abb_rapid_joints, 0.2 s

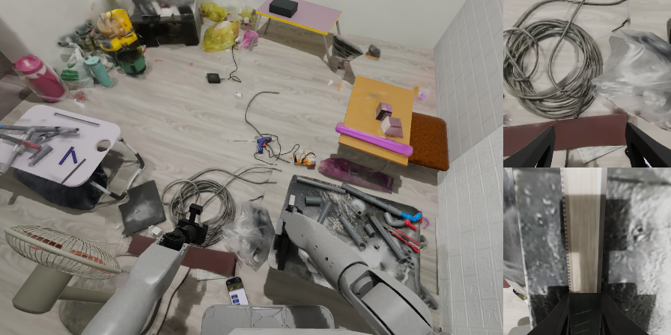R joints -17 -4 38 37 -67 -36 -35, 450 -86 18, 1 0 -100, -23 -97 0, 25. L joints -9 28 -23 -77 23 25 3, 452 267 130, 54 -17 -83, -31 -95 0, 58. Torso joints -418. Base. Camera 160 58 1083, 50 1 -86, 1 -100 0
T_ROB_R: MoveAbsJ [-16.5,-4.5,38.3,37.5,-67.3,-36.5,-35.2], vmax, fine, tool0;
T_ROB_R: g_MoveTo 24.7;
T_ROB_L: MoveAbsJ [-8.8,28.2,-22.7,-77.2,23.0,25.2,2.5], vmax, fine, tool0;
T_ROB_L: g_MoveTo 58.5;
Set_torso [-418.0];
Set_base [0.0,0.0,0.0];

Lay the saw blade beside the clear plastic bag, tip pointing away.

T_ROB_R: g_MoveTo 23.6;
T_ROB_L: g_MoveTo 59.1;
